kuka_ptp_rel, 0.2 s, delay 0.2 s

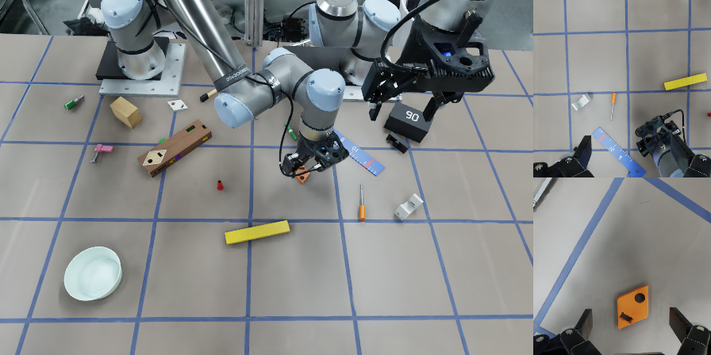R joints 131 -56 95 -130 -91 9, 407 146 30, 0 0 -100, 54 -84 0, 87. L joints -90 -92 -84 -89 91 2, 525 246 385, 8 2 -100, -1 -100 -2, 88. Camera 891 -2 803, -51 5 -86, 1 100 5

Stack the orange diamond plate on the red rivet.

R: PTP_REL {A1 -0.04, A2 0.25, A3 0.20, A4 -0.45, A5 0.00, A6 -0.08}
R: GRIP(59.6)
